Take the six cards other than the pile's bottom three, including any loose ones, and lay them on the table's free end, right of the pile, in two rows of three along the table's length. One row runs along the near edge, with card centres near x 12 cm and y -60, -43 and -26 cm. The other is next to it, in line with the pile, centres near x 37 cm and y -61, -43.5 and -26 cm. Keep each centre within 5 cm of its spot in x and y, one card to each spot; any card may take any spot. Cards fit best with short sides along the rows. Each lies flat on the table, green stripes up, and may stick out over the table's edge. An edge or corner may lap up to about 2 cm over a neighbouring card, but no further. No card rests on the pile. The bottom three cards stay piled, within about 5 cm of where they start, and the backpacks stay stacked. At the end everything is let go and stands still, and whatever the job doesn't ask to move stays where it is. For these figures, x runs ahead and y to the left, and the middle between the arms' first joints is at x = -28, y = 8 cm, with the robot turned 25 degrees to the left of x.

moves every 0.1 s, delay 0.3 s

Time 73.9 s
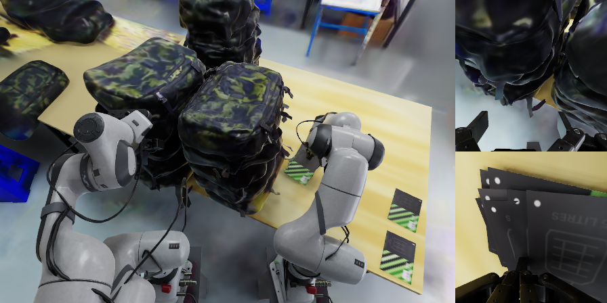C558 R617810439490586550439534428000e591664352 L429689369504590543600497499088e440638221

R488489471498500498500
R489489471497500498500
R489489471
R489489472
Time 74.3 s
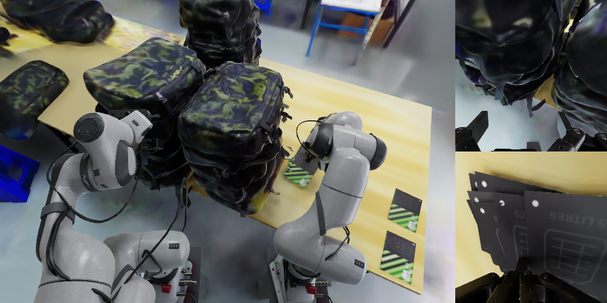C558 R615810434490586550439535428000e591662351 L429689369504590543600497499088e440638221

R489488472
R489487472
R489487472
R489486473
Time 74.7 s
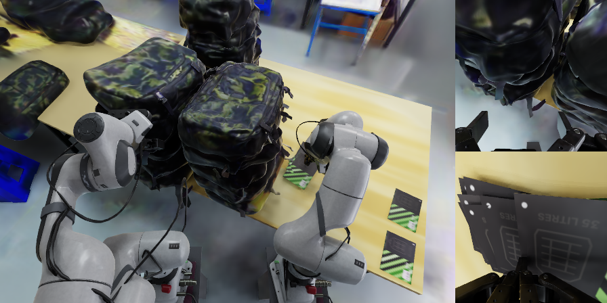C558 R613810429490587549439534428000e591659350 L429689369504590543600497499088e440638221

R489486474
R489486475
R490479476
R490472478
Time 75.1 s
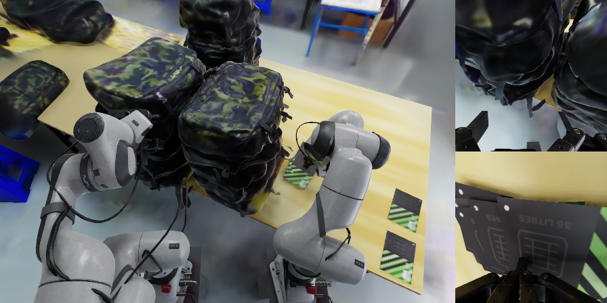C558 R611810424491587548439533428000e590657349 L429689369504590543600497499088e440638221

R494459480
R496449481
R500437482
R503429480
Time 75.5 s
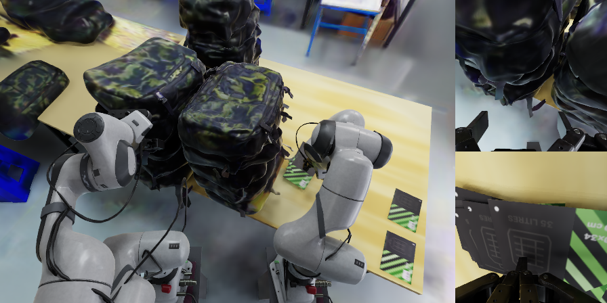C558 R609808420491587548439533428000e589653347 L429689369504590543600497499088e440638221

R502444480
R499461480
R496480480
R494491481
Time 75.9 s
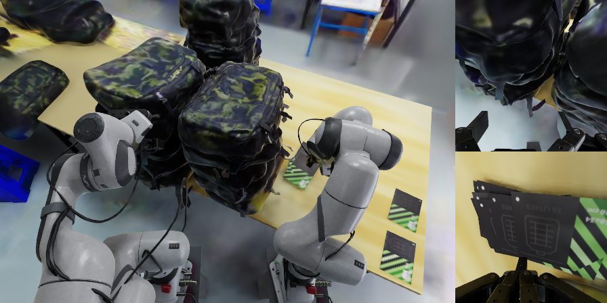C558 R611794420491586549440535428000e588644341 L429689369504590543600497499088e440638221

R494495483
R495495485
R497493489
R499493493
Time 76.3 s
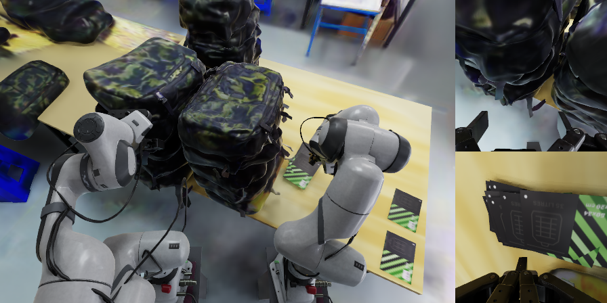C558 R611788418491586550440535428000e588638336 L429689369504590543600497499088e440638221

R500494497
R501497499
hold
R500502500
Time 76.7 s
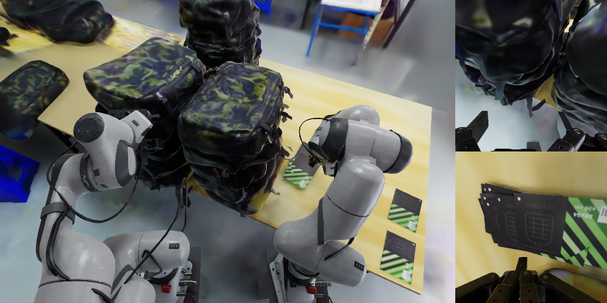C558 R610786415492587548440534428000e587637335 L429689369504590543600497499088e440638221

R500503501
R500503501
R500502502
R500502502
R500502502
R501502502
R501502501
R500504497502498499540
R499505492504497497540
R496507482507494494538
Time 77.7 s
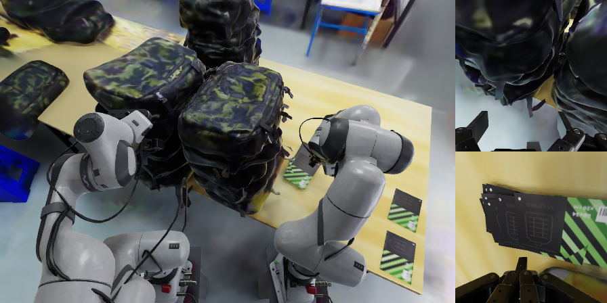C558 R610786415492587548440534428000e587636334 L429689369504590543600497499088e440638221

R495508475509491491529
R493509467512487488520
R492506462515485485511
R491503458517483483500
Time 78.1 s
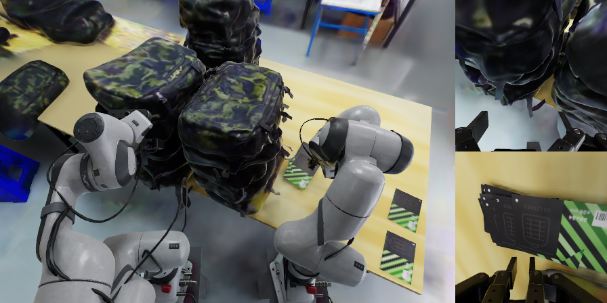C558 R609788412493586550443538427024e587636334 L429689369504590543600497499088e440638221

R492499456518483482500
R495493469514488486500
R496492469514489486500
R495492469515488484500
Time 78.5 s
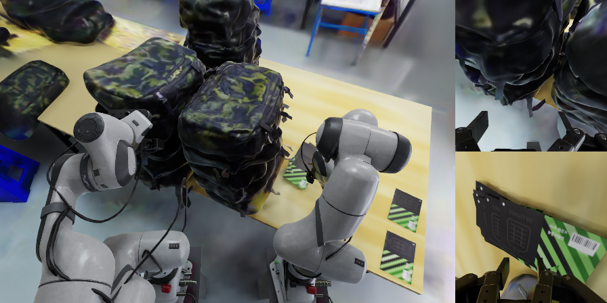C558 R607794400494580559460552425040e585636335 L429689369504590543600497499088e440638221

R497492476513491487500
R497495470513490486500
R497498468515488484500
R500498475512491487500
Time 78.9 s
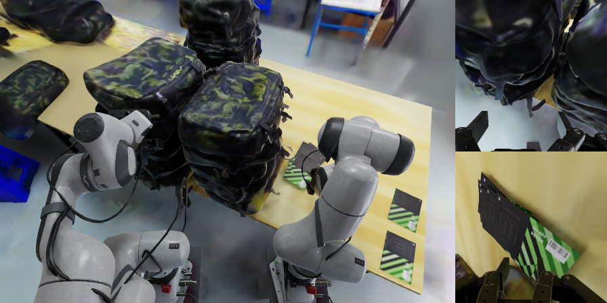C558 R604796389493573568476565428040e586635334 L429689369504590543600497499088e440638221

R501504474511492487500
R501507477512490486500
R501513485510491488500
R503520491507494491500
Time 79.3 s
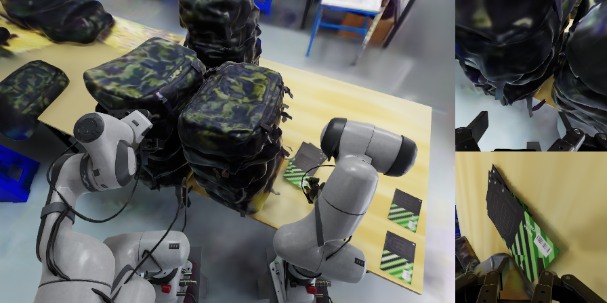C558 R601796381493565576490575435040e589637335 L429689369504590543600497499088e440638221

R505516497505497494500
R507516504504498495500
R509514508503499495500
R509513510503499496500
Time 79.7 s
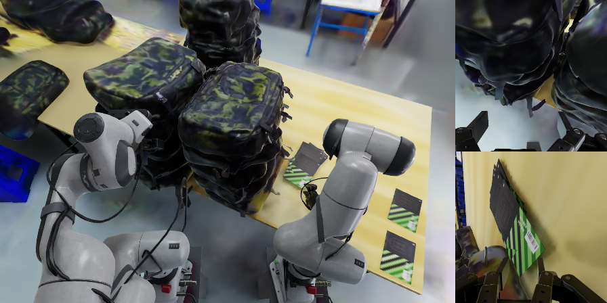C558 R599801375492559580501580440040e593644339 L429689369504590543600497499088e440638221

R508512510502500496500
R508508509502500496500
R508507508502500496500
R509507507503501496500
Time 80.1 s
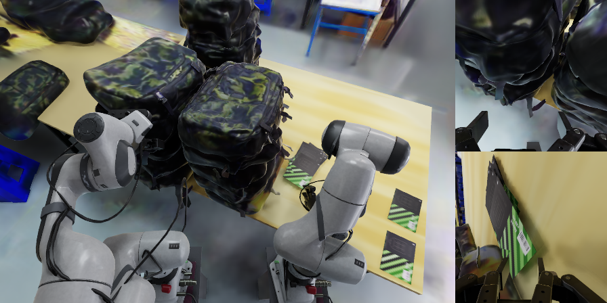C558 R599805376491559580502581441040e594648342 L429689369504590543600497499088e440638221

R509506506503501496500
R509507506502501496500
R509508506502501495500
R510506506502502495500
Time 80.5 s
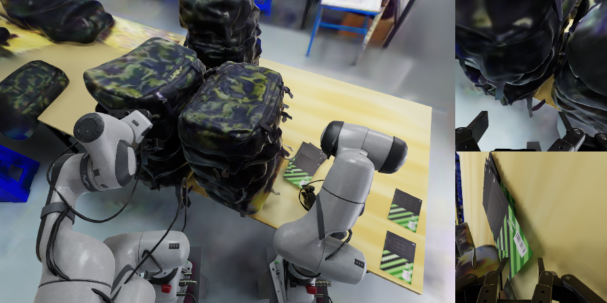C558 R599807377490559580502581441040e594650343 L429689369504590543600497499088e440638221

R510504505502502495500
R510502504503502495500
R510500504503501495500
R510499504503501495500
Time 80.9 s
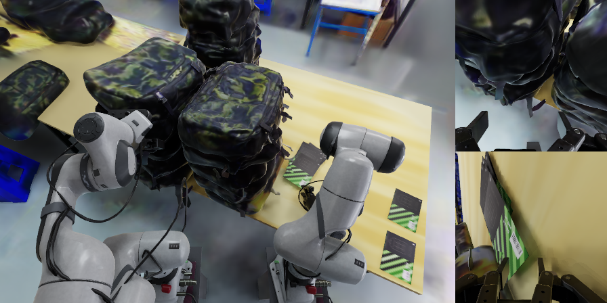C558 R599809378490559580502581441040e595652344 L429689369504590543600497499088e440638221

R508499503502501496500
R506499501
R504499500
R502500500
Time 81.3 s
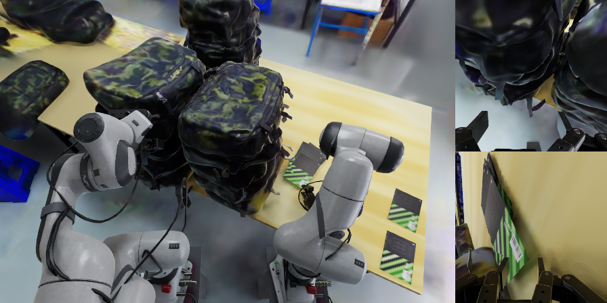C558 R600809379492558581504581442040e595653345 L429689369504590543600497499088e440638221

R502500499
hold
hold
hold
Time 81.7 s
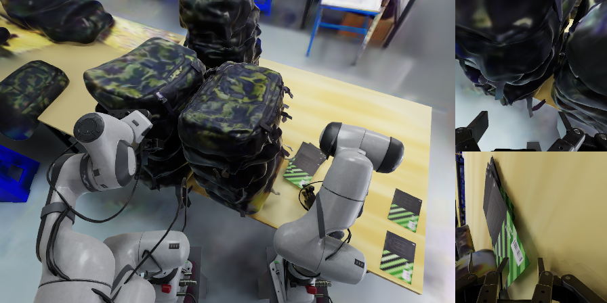C558 R601809379493557582505582443040e595654345 L429689369504590543600497499088e440638221

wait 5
R499501502
R500502504
R500502507500499501500
R500502509
R499502509
R497502509
R496503507
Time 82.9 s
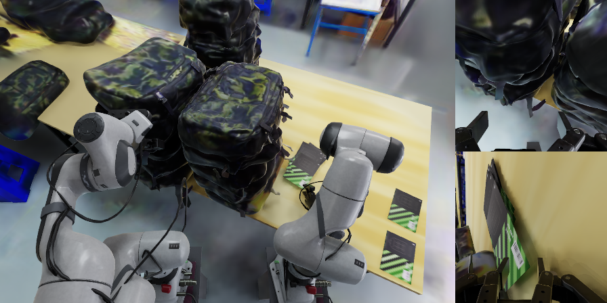C558 R602810380494557582505582443040e595654345 L429689369504590543600497499088e440638221

R495503505
R494503504
R494503503
R494503502
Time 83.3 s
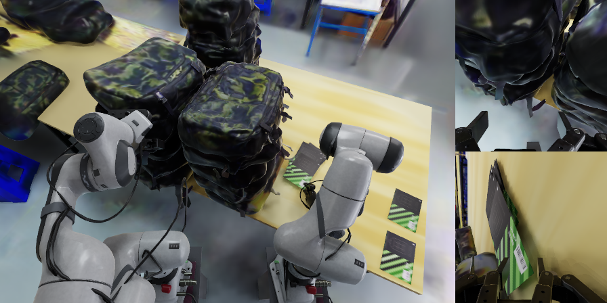C558 R603809382494556583506583444040e595654345 L429689369504590543600497499088e440638221

R495503502
R497503501
R499502500
hold
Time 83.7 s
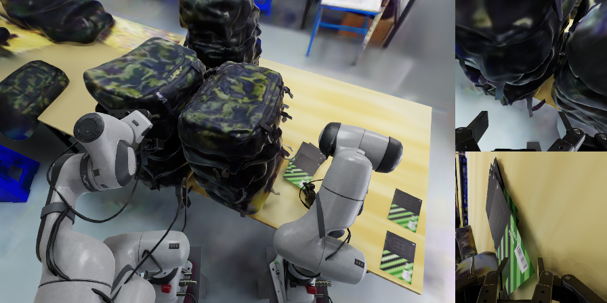C558 R602810382493556583505583444040e595655345 L429689369504590543600497499088e440638221

hold
hold
hold
R501498499500500500460
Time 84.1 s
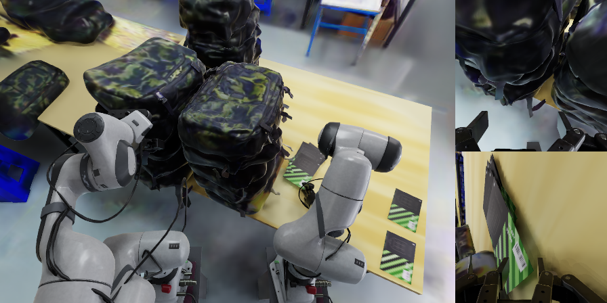C558 R601810382492557582505582443040e594655346 L429689369504590543600497499088e440638221

R501497497500500500460
R505495496500498500463
R508494494500496500472
R517489494500492500482
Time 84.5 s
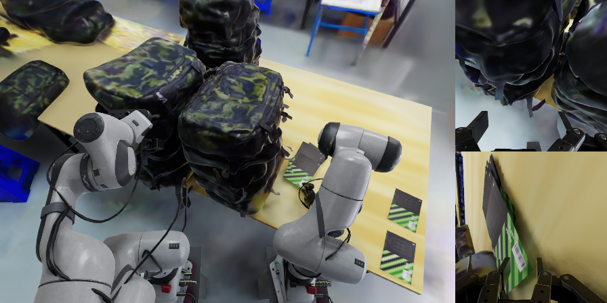C558 R601810382492557582505582443032e594655346 L429689369504590543600497499088e440638221

R525486494500489500490
R529477496500487500490
R530471498500486500491
R524459503500489500491
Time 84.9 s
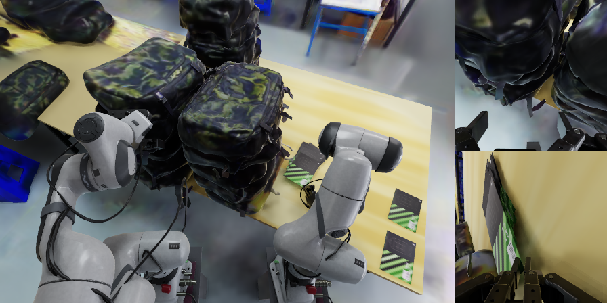C558 R603810382489558581507582443010e595654345 L429689369504590543600497499088e440638221

R518451506500491500491
R507440512500494500492
R498431516500497500493
R492424512500498500494
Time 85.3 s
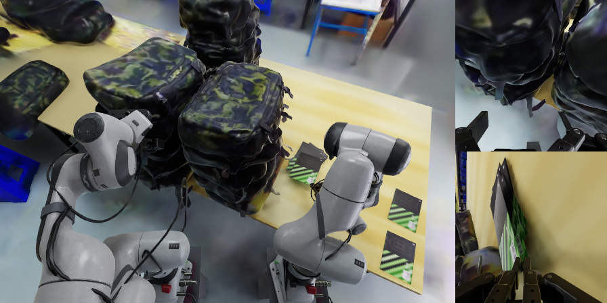C558 R612803382479557579515582444008e596649341 L429689369504590543600497499088e440638221

R488420505500499501495
R488438498
R490459492
R490479489
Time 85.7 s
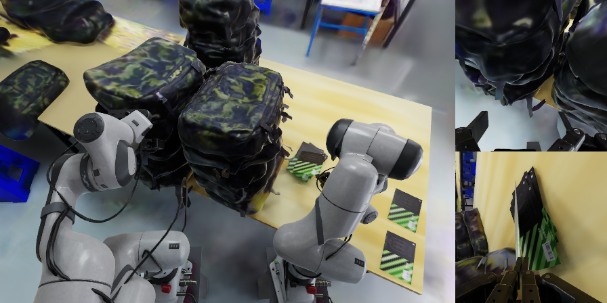C558 R615787389477558578517582445003e592637333 L429689369504590543600497499088e440638221

R490491489
R491496491
R493496493
R495494496
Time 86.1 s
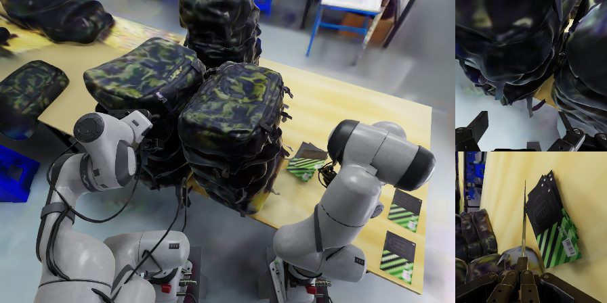C558 R614775389478558579517582445002e587627323 L429689369504590543600497499088e440638221

R496493498
R497494500
R498496501
R499498501
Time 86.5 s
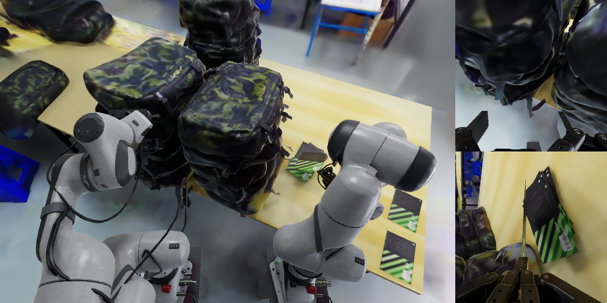C558 R612775387476558578517581444002e586626322 L429689369504590543600497499088e440638221

hold
hold
hold
hold
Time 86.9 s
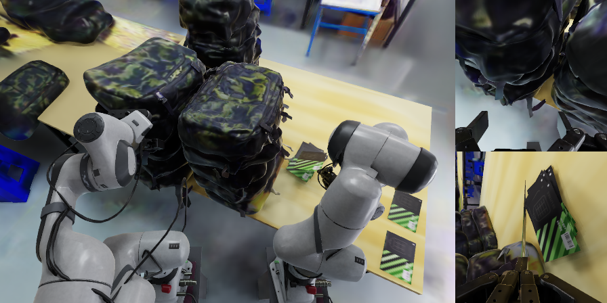C558 R612774387476558578517582445002e586625321 L429689369504590543600497499088e440638221

hold
hold
hold
R504502493
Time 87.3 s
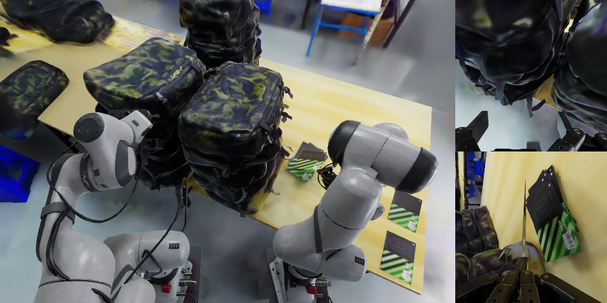C558 R612773387476557578517582445002e586625321 L429689369504590543600497499088e440638221

R508502485
R514502473
R520501463
R518501468501502500499
R519500466
R518500465
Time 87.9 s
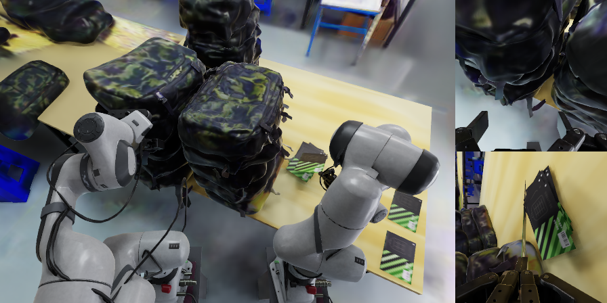C558 R614774383475558578517582445002e587625320 L429689369504590543600497499088e440638221

R519501461501501498499
R516500470
R517501469
R517501467
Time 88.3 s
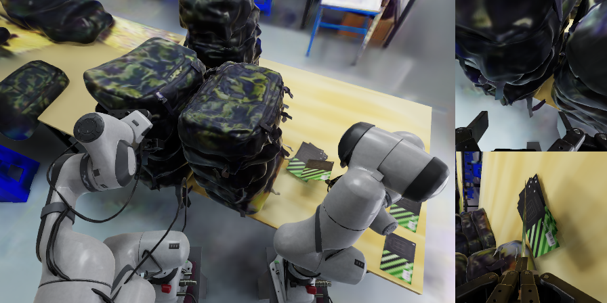C558 R620774372476558578514582444002e591625317 L429689369504590543600497499088e440638221

R520501461
R518502468501501498499
R519502466
R519503465
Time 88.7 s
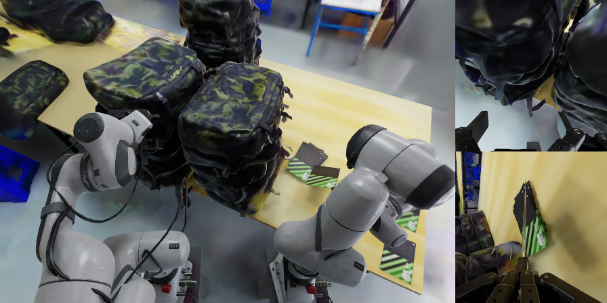C558 R625773361477558578514582444002e595625314 L429689369504590543600497499088e440638221

R521504460
R519504468
R522504467501500497499
R524505466
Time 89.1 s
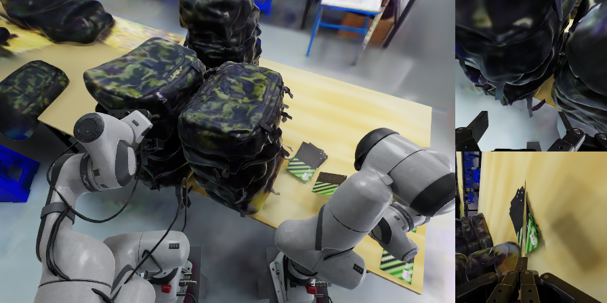C558 R630773352478558579513582444002e598625311 L429689369504590543600497499088e440638221

R526505461500500498499
R523505469
R523505467
R523505465501499498499
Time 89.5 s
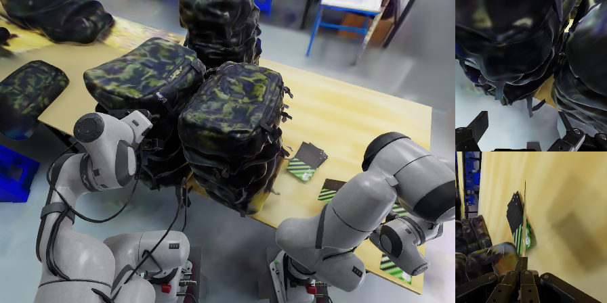C558 R635773341479557579512582444002e602626309 L429689369504590543600497499088e440638221

R525505460
R523506467
R523506465500500498499
R524506464
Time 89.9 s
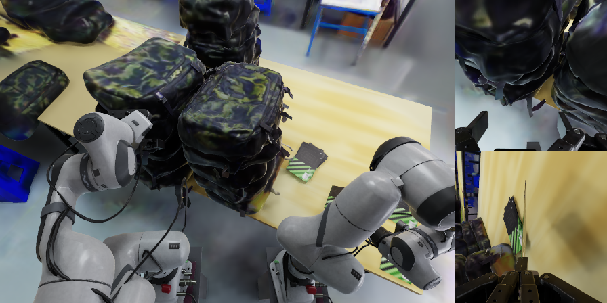C558 R641773330480557580511582444002e607628307 L429689369504590543600497499088e440638221

R525506460
R522505467
R523505465501499498499
R524506463
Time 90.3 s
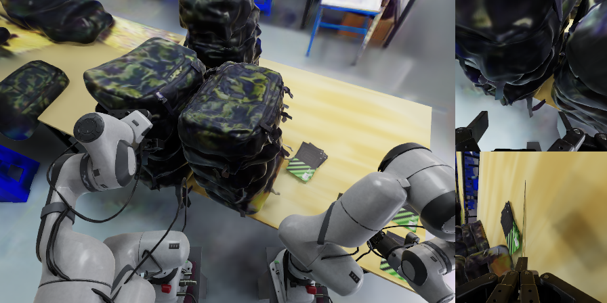C558 R646773321481558580510582443002e612631305 L429689369504590543600497499088e440638221

R526506459501499498499
R522506466
R522512465
R522517465501499498499
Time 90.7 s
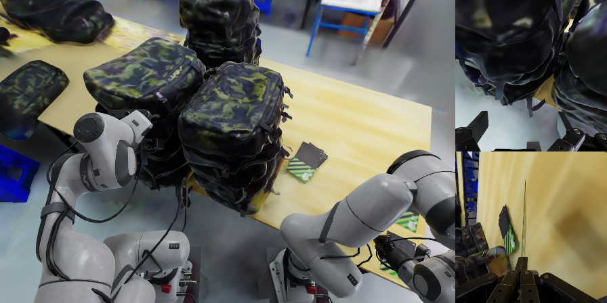C558 R652773310482557580510582443002e617634302 L429689369504590543600497499088e440638221

R519517472
R515529478501498498499
R512540484501497498499
R509536492501497498499
